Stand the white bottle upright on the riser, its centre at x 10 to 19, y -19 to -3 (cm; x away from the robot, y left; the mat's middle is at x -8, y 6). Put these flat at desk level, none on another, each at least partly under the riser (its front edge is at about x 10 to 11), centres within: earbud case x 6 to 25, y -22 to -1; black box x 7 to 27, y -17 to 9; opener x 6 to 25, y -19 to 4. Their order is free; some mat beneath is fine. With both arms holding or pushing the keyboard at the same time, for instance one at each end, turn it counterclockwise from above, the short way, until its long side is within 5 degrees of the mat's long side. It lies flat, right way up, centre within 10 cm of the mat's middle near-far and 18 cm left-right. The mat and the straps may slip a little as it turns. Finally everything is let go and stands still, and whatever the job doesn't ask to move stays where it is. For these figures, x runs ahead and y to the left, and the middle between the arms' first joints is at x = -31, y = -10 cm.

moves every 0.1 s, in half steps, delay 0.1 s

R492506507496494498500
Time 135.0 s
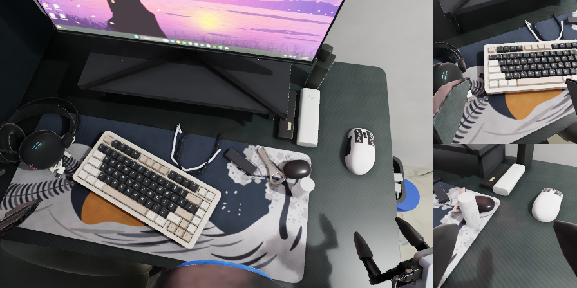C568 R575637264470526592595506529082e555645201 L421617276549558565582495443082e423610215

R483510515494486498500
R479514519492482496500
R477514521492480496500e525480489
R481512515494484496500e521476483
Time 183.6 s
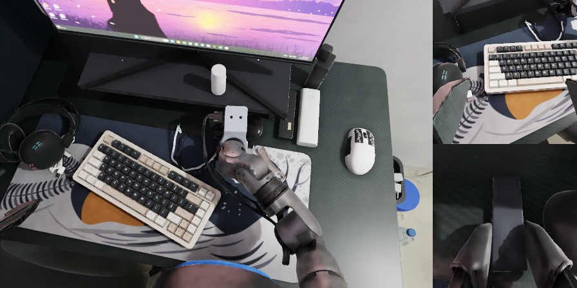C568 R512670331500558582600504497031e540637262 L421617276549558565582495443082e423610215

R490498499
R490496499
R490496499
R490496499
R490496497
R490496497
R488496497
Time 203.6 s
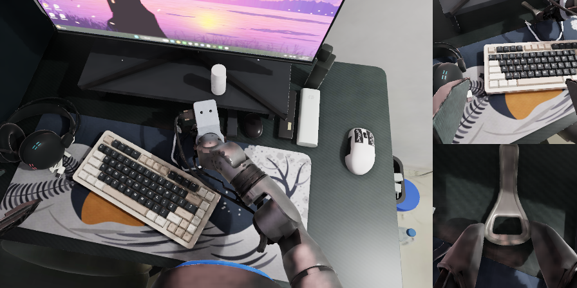C568 R493669330482567572598505520046e529630267 L421617276549558565582495443082e423610215

R486496495500492496500
R486496495500494496500
R486496495502494496500
R488496495502494496500
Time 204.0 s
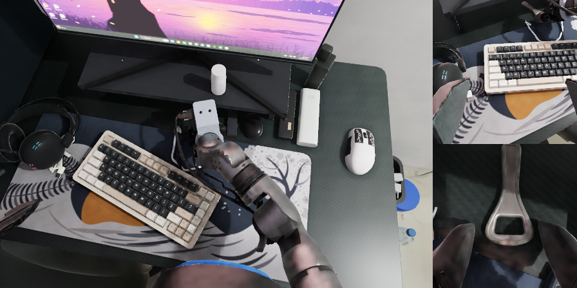C568 R493670330482567572598505520055e529630267 L421617276549558565582495443082e423610215

R486496495502494496500
R486496493502494496500
R488496495502494496500
R486496493502494496500
R484496495500492496500
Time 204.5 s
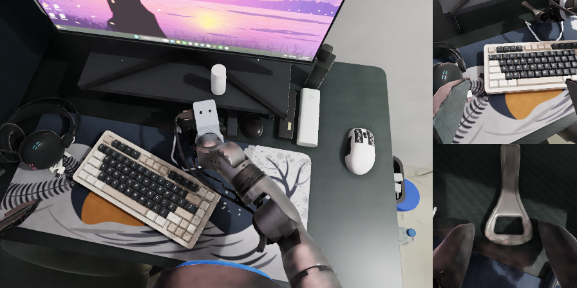C568 R493670330482567572598505520055e529630267 L421617276549558565582495443082e423610215

R484496495502492496500
R486496495502494496500
R486496495502494496500
R486496495502494496500
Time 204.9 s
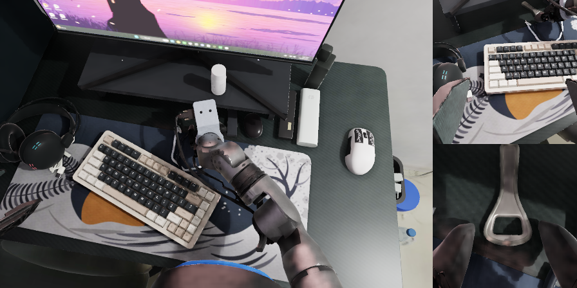C568 R494670330482567572598505520055e529630267 L421617276549558565582495443082e423610215

R486496495502492496500
R486496495502492496500
R484496493502492496500
R484496493502494496500
R484496493502494496500
R486496495502494496500
R486496495502494498500
R486496495502494498500
R486496495502492498500
